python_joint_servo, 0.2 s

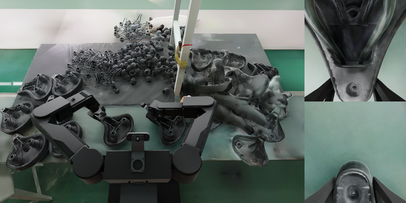R joints -77 28 105 -104 -81 -25 69, 390 -76 43, 3 3 -100, 82 -58 1, 52. L joints 84 -50 -106 85 -3 -70 21, 391 288 46, -21 -27 -94, -81 59 1, 50. Camera -151 -47 1166, 51 -2 -86, -1 -100 1
right.servo_j([-1.340, 0.487, 1.832, -1.817, -1.409, -0.428, 1.202])
right.gripper.move(0.052)
left.servo_j([1.463, -0.875, -1.846, 1.489, -0.051, -1.220, 0.362])
left.gripper.move(0.050)

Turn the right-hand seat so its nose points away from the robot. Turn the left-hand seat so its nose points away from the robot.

right.servo_j([-1.334, 0.473, 1.788, -1.771, -1.453, -0.522, 1.208])
right.gripper.move(0.035)
left.servo_j([1.507, -0.785, -1.908, 1.465, -0.228, -1.183, 0.569])
left.gripper.move(0.035)
